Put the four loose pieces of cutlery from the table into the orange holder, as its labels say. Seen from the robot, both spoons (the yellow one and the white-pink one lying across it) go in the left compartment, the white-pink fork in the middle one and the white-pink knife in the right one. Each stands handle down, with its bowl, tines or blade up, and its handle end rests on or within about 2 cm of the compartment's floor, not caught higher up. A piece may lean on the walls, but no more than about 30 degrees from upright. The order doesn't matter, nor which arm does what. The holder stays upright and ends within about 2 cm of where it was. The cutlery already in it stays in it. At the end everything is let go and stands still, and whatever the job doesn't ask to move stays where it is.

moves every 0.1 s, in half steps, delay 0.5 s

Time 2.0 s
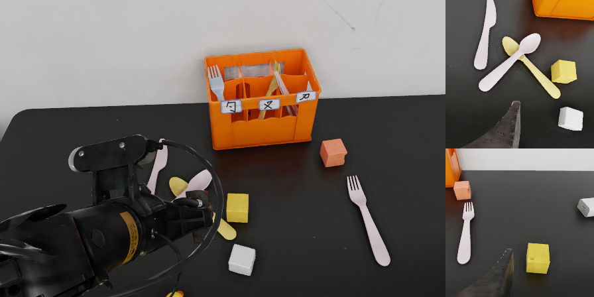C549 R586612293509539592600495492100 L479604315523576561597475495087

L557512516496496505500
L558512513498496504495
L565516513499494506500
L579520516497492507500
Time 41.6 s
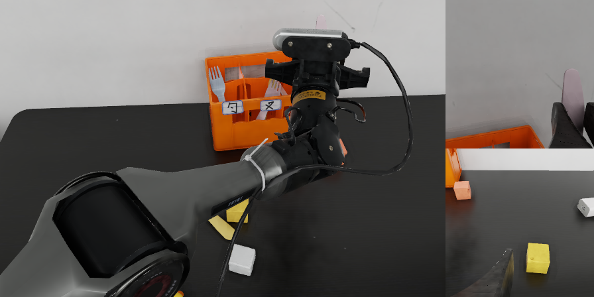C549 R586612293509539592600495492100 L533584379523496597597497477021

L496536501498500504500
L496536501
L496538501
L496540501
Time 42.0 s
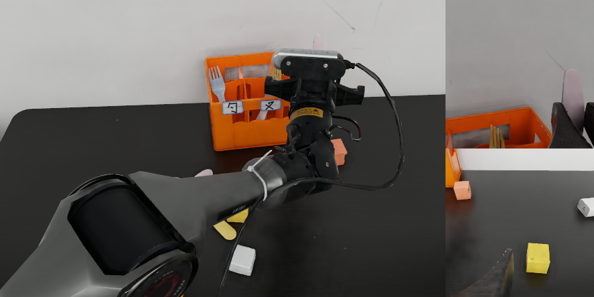C549 R586612293509539592600495492100 L533592379523499597597497477021

L494538502
L494530502
L494522502
L494520502
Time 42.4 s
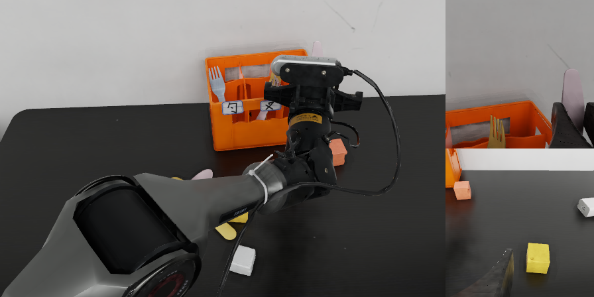C549 R586612293509539592600495492100 L533595379523499597597497477021

L494520502
L496516501
L496510501
hold
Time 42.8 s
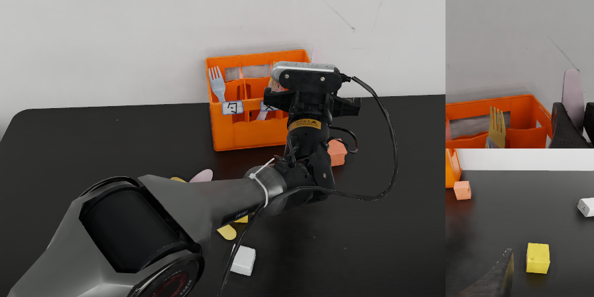C549 R586612293509539592600495492100 L533598379524500597597497476021

hold
hold
hold
L500500500498500501514
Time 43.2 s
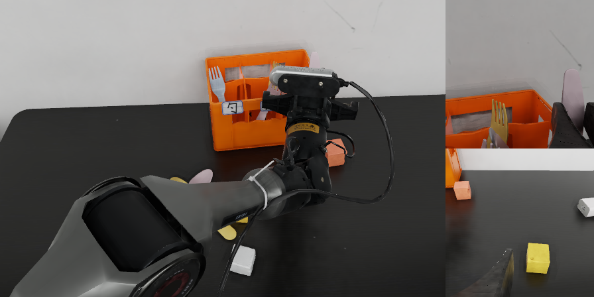C549 R586612293509539592600495492100 L533600379523500597597498477021

L500500500498500501511
L500500500498500501506
hold
hold
hold
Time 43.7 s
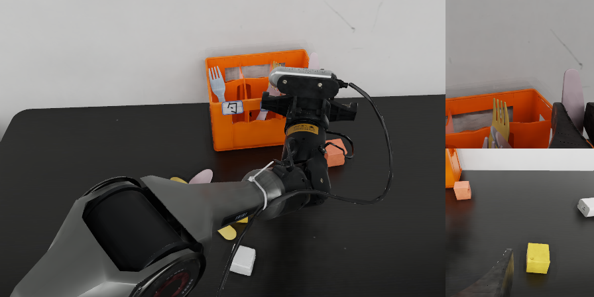C549 R586612293509539592600495492100 L532600379523500597597498477023

hold
hold
hold
hold
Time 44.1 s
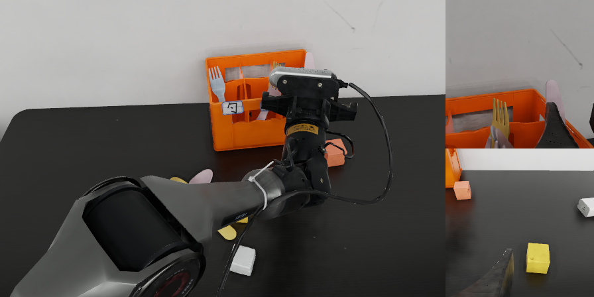C549 R586612293509539592600495492100 L532600379523500597597498477031

hold
hold
hold
hold
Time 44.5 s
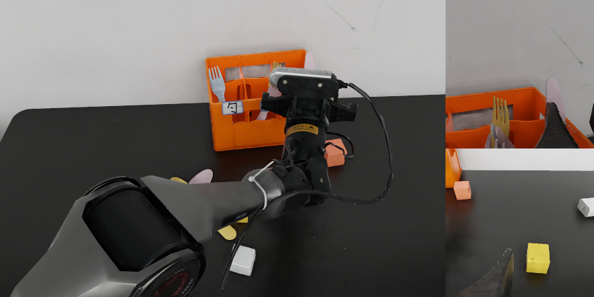C549 R586612293509539592600495492100 L532601379523501597597498477031

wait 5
L498494494
L498490487
L493478466
L486466449
L480462436495506503500
L477462431491512504500
L466482441481520511500
L461500451473528514500
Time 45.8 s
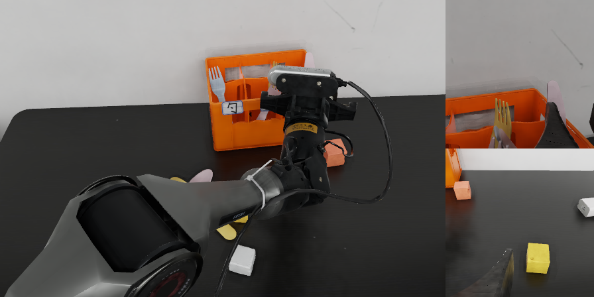C549 R586612293509539592600495492100 L531599378523501597597499477031

L454522459466532518505
L441536468463528521505
L435546470463524523510
L435552470461522525507
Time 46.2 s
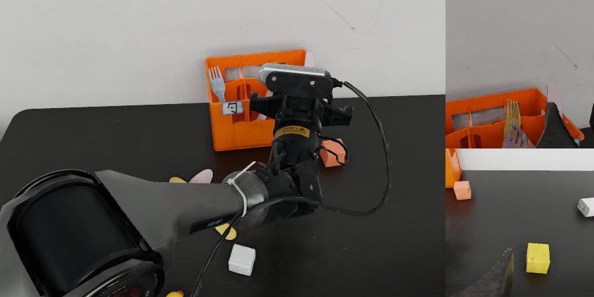C549 R586612293509539592600495492100 L527593369526506596597500474031

L455538478473516517500
L454538479471514518507
L445542477468512517507
L458536478474510515500
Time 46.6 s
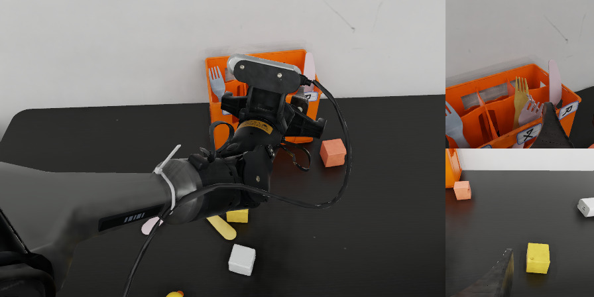C549 R586612293509539592600495492100 L518595362539526588591503459038

L451540475471510518508
L445542473466512521508
L458534475474512518500
L450536477472512519507
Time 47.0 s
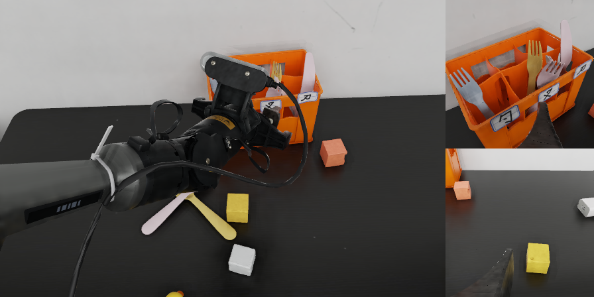C549 R586612293509539592600495492100 L509601358543545578587504450047

L444538476469512522507
L438544470464514525510
L433544471462514526507
L457528481475510520500
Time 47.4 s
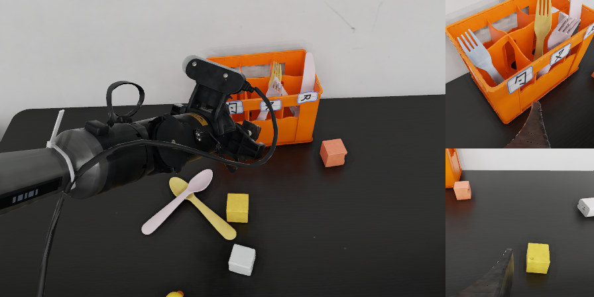C549 R586612293509539592600495492100 L500607354542562567583503444056

L463530485476508519500
L465534488476508519500
L466540487475506520500
L469542490475504520500
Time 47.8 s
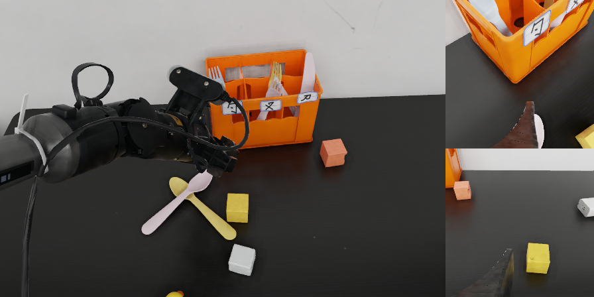C549 R586612293509539592600495492100 L491614349537578551579502439067

L475538493478504518500
L481534496481502515500
L483528497485502513500
L487526499486500512500
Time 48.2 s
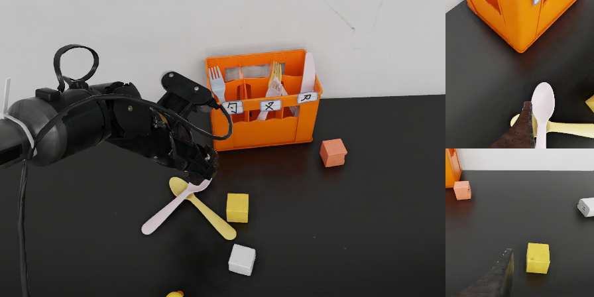C549 R586612293509539592600495492100 L484618346531587538575502434068

L490522500488500508500
L490522500490500507500
L490524500490500510500
L491522501490500510500
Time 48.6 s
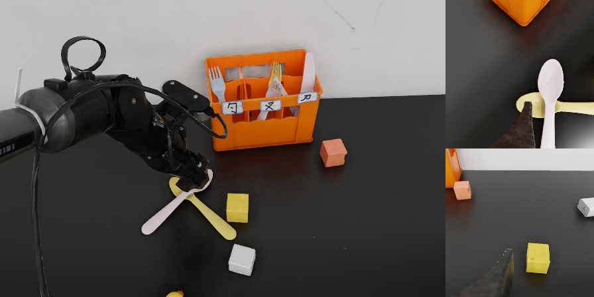C549 R586612293509539592600495492100 L480623344524593527573501432068

L494518502493500507500
L498514501495500503500
L501510502
L502510503
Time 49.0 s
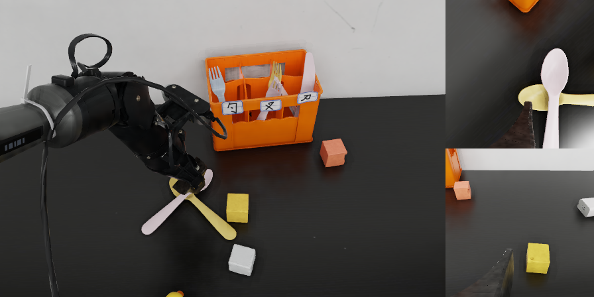C549 R586612293509539592600495492100 L478625343520595522572501431068

L502510503
L501508502
L500504500
hold
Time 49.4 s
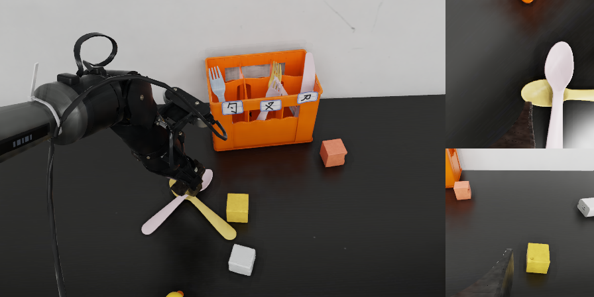C549 R586612293509539592600495492100 L477626343518596520572501430068

hold
hold
L507506507
L513512515
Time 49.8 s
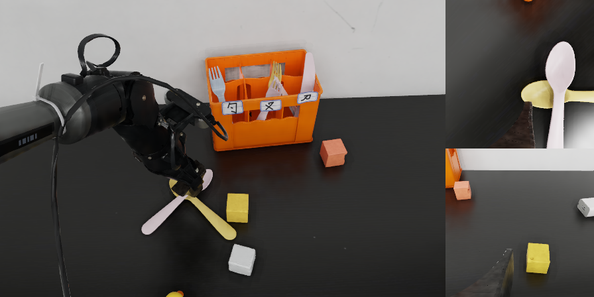C549 R586612293509539592600495492100 L477627343517597519572500431068

L527524528500498500495
L533530533500498500495
L531526527500498500492
L526526523502500499492
L521524520502500499492
L520522518504500499492
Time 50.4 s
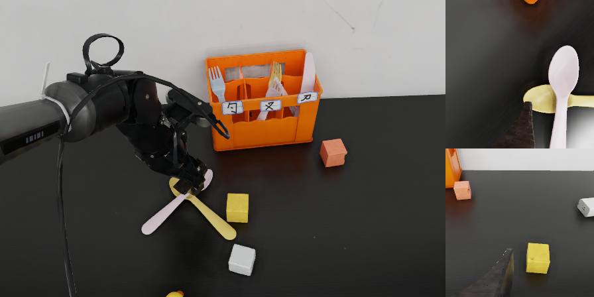C549 R586612293509539592600495492100 L478629345517597518573500431067

L516514513504500499492
L511512509504500499495
L508510509
L506512508
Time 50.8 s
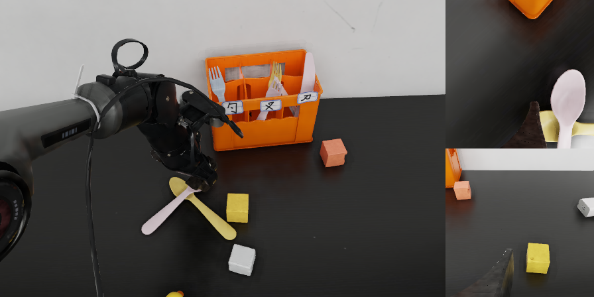C549 R586612293509539592600495492100 L482634349516597517573500432057

L507514507
L506514505
L506514505
L505510504
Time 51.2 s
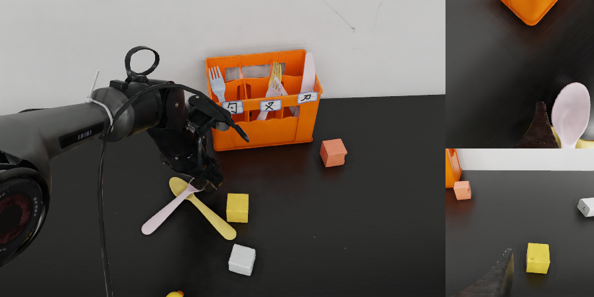C549 R586612293509539592600495492100 L484637351516597518573500432048

L506506501
L504502499502500499495
L504502499502500499495
L503500501502500499492
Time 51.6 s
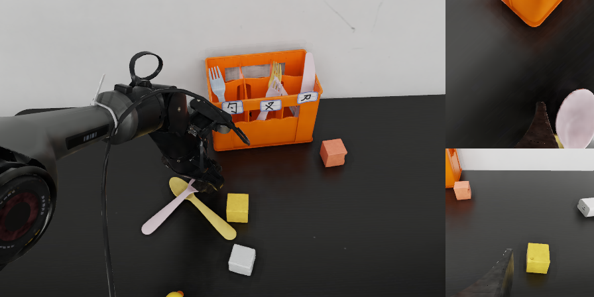C549 R586612293509539592600495492100 L484639351516597518574501432048

L503500501502500499492
L502502499500500500492
L502502499500500500492
L501502497499500498492
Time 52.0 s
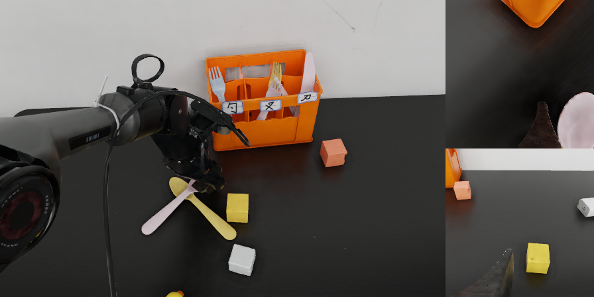C549 R586612293509539592600495492100 L484640352516597518574501432045

L501502497500500500492
L499502498500500500495
L499502498500500500495
L501502497500500500506
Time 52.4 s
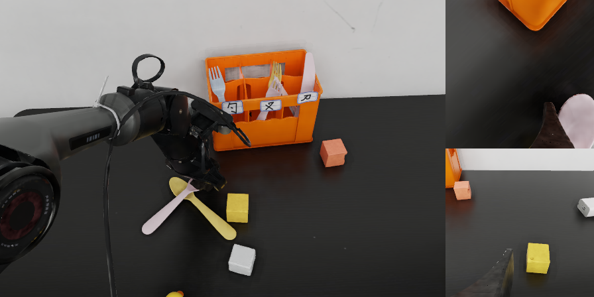C549 R586612293509539592600495492100 L485640352516597519574501432034

hold
hold
hold
hold
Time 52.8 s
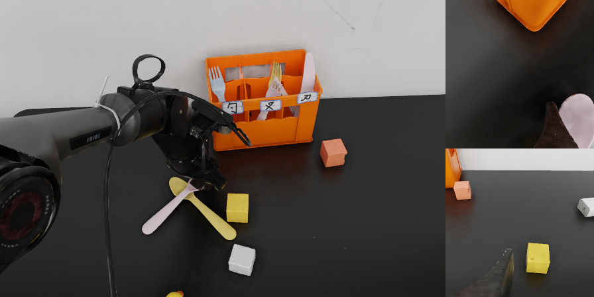C549 R586612293509539592600495492100 L485640352516597519574501432032

L499492496
L500484493
L501460487502500499500
L502436482507498495500
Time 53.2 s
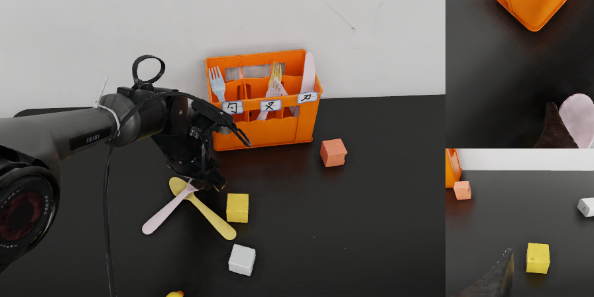C549 R586612293509539592600495492100 L485640352516597520574501432032

L507410493516496489500
L511396505527492483500
L517390525535490480500
L522388538540488477500
L526386548543488475500
L524386552542488473500
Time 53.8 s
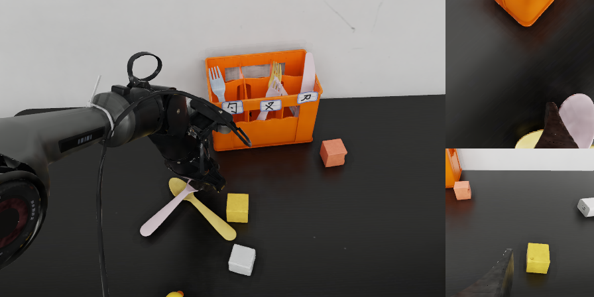C549 R586612293509539592600495492100 L485636349517596521574501432032

L522386553541490474500
L521388551541490474500
L515406543532492480500
L512420535527492483500
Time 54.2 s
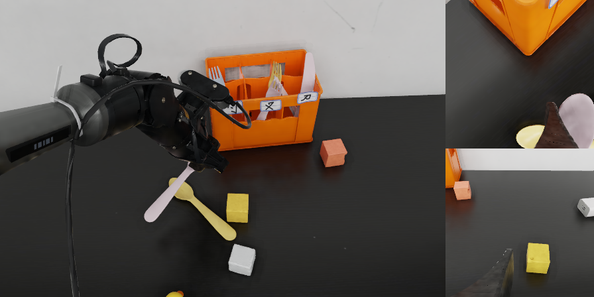C549 R586612293509539592600495492100 L487620352524589538577506437032

L509444523516496489500
L506456515512498492500
L504462512509500496500
L504464512509500496500
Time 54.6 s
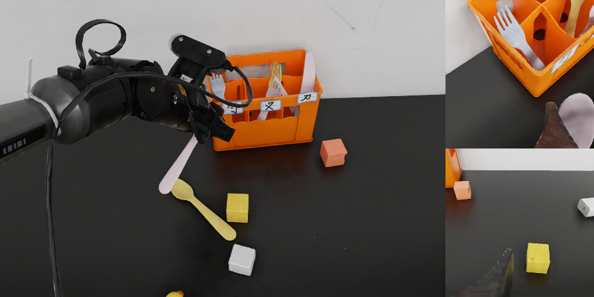C549 R586612293509539592600495492100 L490606360532577556581508442032

L504464512509500496500
L502464510509500496500
L501468509508500497500
L500480507506500498500
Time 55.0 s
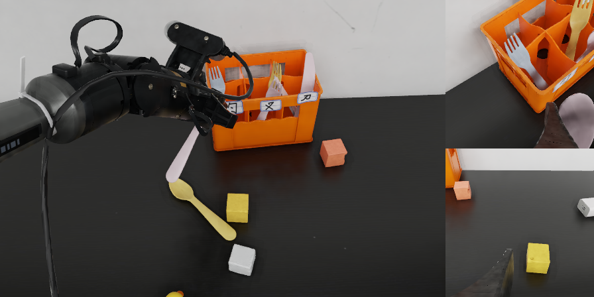C549 R586612293509539592600495492100 L491602362534572561583508445032

L499492503
hold
hold
hold
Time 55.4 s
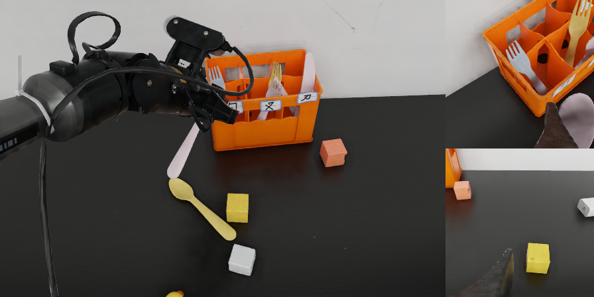C549 R586612293509539592600495492100 L492600363535570562583508445032

hold
L502494506503498498500
L506486513508498494500
L512466528519494489500
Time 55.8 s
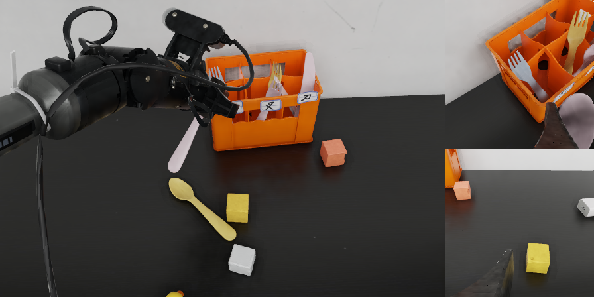C549 R586612293509539592600495492100 L492598364535569564583509445032

L517450542529492482500
L521436548536492478500
L523430550539492475500
L520430547539492475500
L519430545539492475500
L518434541539492475500
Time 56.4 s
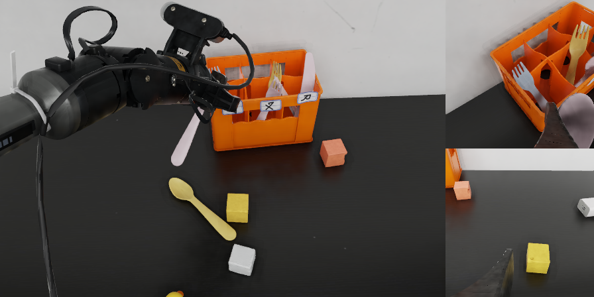C549 R586612293509539592600495492100 L493595365536565567584509446032

L518434536538492474500
L514440531538492474500
L511444526538492474500
L508464521535492473500
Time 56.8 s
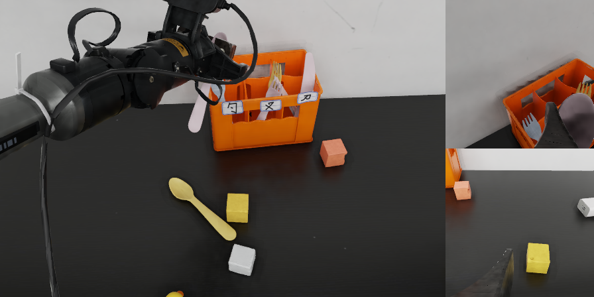C549 R586612293509539592600495492100 L495581374539540583588509454032

L506482515533494474500
L505528507522496480500
L503568501513498486500
L505598497504500495500
